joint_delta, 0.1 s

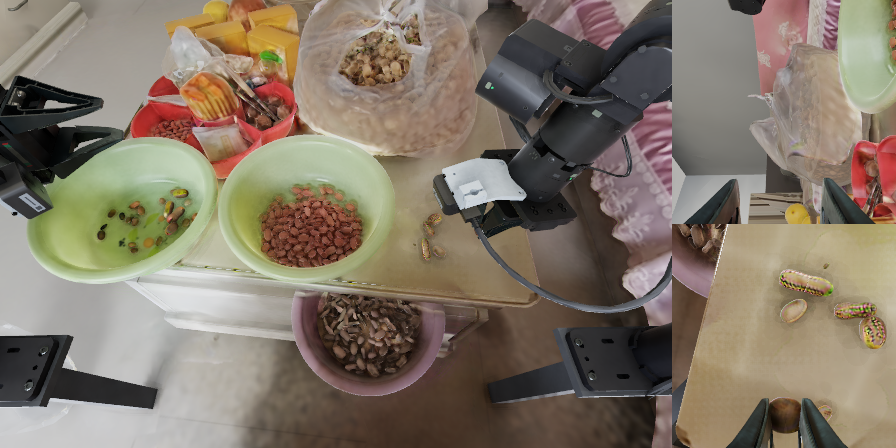R joints 46 82 52 -55 -10 -56, 154 -222 72, -5 18 -98, 98 22 -1, 16. L joints -6 73 13 59 71 91, 227 236 184, 23 -97 -1, -1 1 -100, 40. Camera -68 -20 437, 53 -2 -85, -2 -100 1

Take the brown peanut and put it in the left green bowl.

R491499577444465495498 L500500500500500500501
